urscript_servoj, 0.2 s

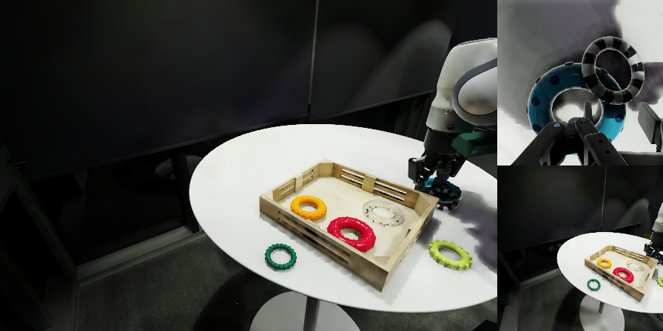R joints -20 17 8 -132 -7 146 15, 512 -100 22, -2 1 -100, 34 94 0, 50. Camera 279 551 396, 77 -42 -48, -49 -87 -4
servoj([-0.3432, 0.3048, 0.1389, -2.3012, -0.1299, 2.5521, 0.2685])
rq_move(111)

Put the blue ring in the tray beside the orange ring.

servoj([-0.3410, 0.3163, 0.1300, -2.3145, -0.1469, 2.5990, 0.2794])
rq_move(110)
